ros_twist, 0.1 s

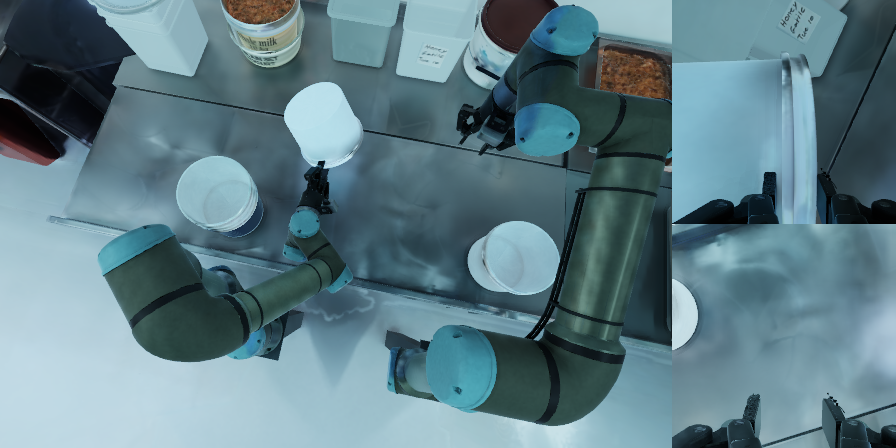R 557 -168 445, -1 0 -100, 31 95 0, 45. L 554 203 157, 98 -5 -19, -19 -41 -89, 29. Camera 136 73 1110, 24 5 -97, 20 -98 0

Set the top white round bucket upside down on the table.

right_twist: {linear: {x: 0.000, y: 0.000, z: 0.000}, angular: {x: 0.00, y: 0.00, z: 0.00}}
right_gripper: {position: 0.046}
left_twist: {linear: {x: -0.010, y: 0.092, z: -0.147}, angular: {x: 0.97, y: 0.07, z: -0.05}}
left_gripper: {position: 0.000}
